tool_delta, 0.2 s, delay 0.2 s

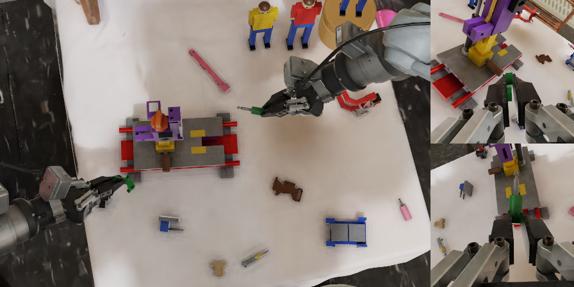R 88 1159 346, -68 72 -14, 3 22 97, 12. L -170 1207 232, 75 49 43, 64 -42 -64, 6. Camera 1359, 0 97 24, 100 0 0

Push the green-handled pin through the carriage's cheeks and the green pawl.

R513465525495516532488 L544475483494479529494
